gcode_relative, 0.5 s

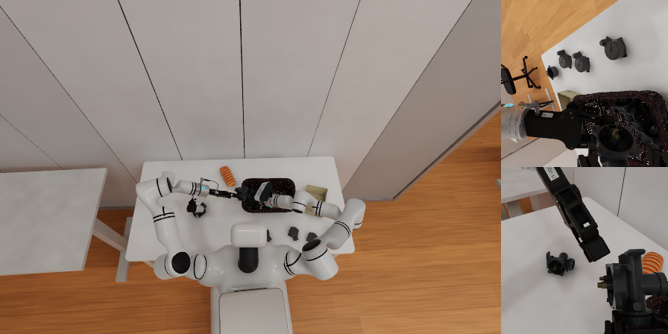R 371 -26 195, 40 62 -68, 85 -52 2, 35. L 366 57 246, 6 -81 -58, 34 57 -75, 62. Camera -190 -2 1444, 51 -3 -86, -5 -100 0

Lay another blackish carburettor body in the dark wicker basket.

T1 G91 G1 X13.8 Y-32.5 Z-4.9 A-17.6 B5.0 C-1.6 S0.0
T2 G91 G1 X-0.3 Y29.4 Z5.6 A3.5 B-1.4 C0.3 S62.0
